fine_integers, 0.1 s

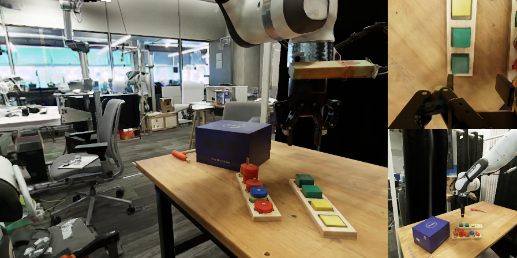R 598 -78 124, 1 0 -100, -67 74 -1, 53. Camera 73 -311 269, 63 75 -20, 76 -65 -3
59754,-7782,12387,-11345,29248,-92,5311

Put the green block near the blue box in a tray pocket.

59456,-7689,12767,-11387,29313,61,5356
